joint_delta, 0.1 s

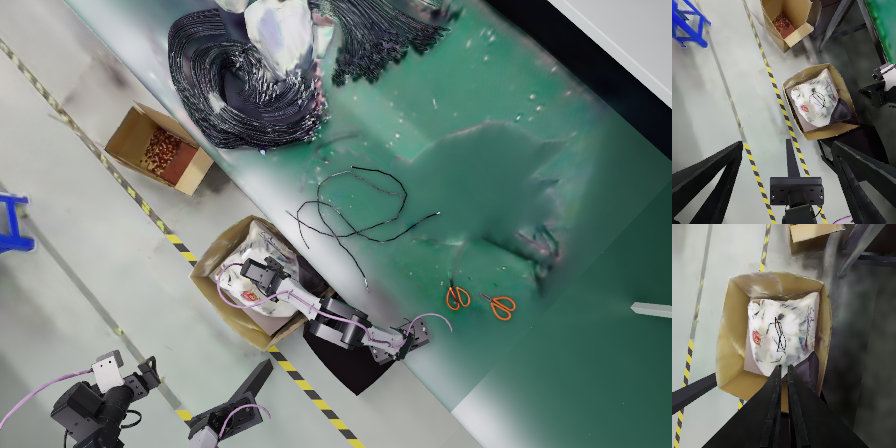R joints 40 132 87 -19 0 12, 398 23 -10, 34 28 -89, 49 -87 -9, 6. L joints 13 74 90 -80 6 12, 267 354 300, 45 -1 -89, 0 -100 1, 90. Camera 283 -208 1235, 12 -5 -99, -40 -92 0

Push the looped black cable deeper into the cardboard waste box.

R500621486663500494501
